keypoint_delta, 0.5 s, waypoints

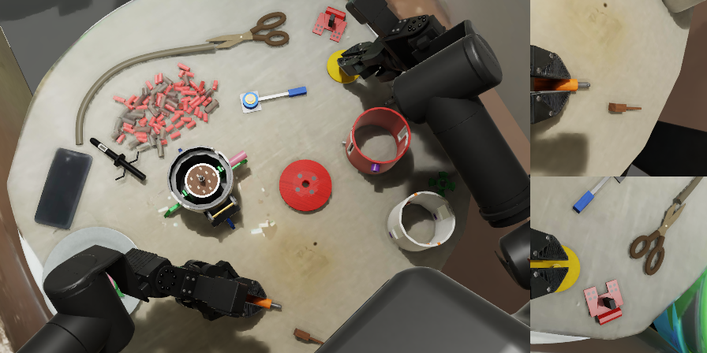R 155 960 438, -39 87 30, 61 0 79, 9. L -17 985 -1, 63 76 -16, -27 2 -96, 16. Camera 1005, 0 98 22, 100 0 0

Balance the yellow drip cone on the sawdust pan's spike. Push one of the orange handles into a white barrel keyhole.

R495460495501499504489499490 L501501498503500514495500483
